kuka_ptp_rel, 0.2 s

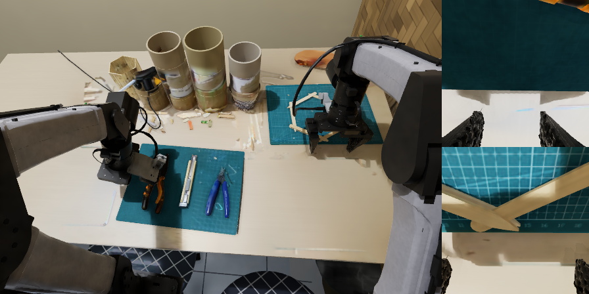R joints 6 135 109 -80 0 -1, 382 -192 22, -28 -3 -96, 10 -99 0, 91. L joints 9 94 50 -44 -22 97, 247 335 26, -4 37 -93, -100 -4 2, 43. Camera 44 2 572, 49 14 -86, 15 -99 -8

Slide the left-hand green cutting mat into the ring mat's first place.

R: PTP_REL {A1 0.00, A2 -4.69, A3 -1.83, A4 -0.04, A5 -0.09, A6 0.11}
R: GRIP(92.2)
L: PTP_REL {A1 -0.12, A2 0.55, A3 -0.36, A4 0.81, A5 -0.01, A6 -0.14}
L: GRIP(43.0)
